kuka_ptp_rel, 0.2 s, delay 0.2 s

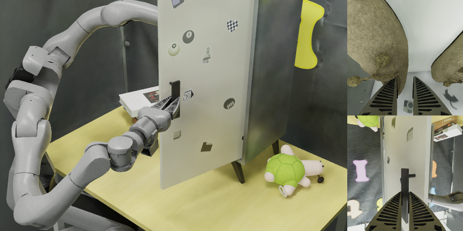R joints -69 -59 38 -120 -104 46 -49, 466 -167 522, 46 89 1, -89 46 -1, 16. L joints -65 4 154 -60 -16 -11 -61, 764 270 404, 56 48 -68, -64 77 1, 39. Camera 441 -1708 1419, 1 85 -53, 100 -2 0

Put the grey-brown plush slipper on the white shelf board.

R: PTP_REL {A1 0.08, A2 -0.06, A3 -0.01, A4 0.04, A5 0.08, A6 0.05, A7 0.04}
R: GRIP(10.8)
L: PTP_REL {A1 -2.04, A2 -0.27, A3 -0.14, A4 -3.24, A5 -0.40, A6 2.04, A7 -0.18}
L: GRIP(39.8)
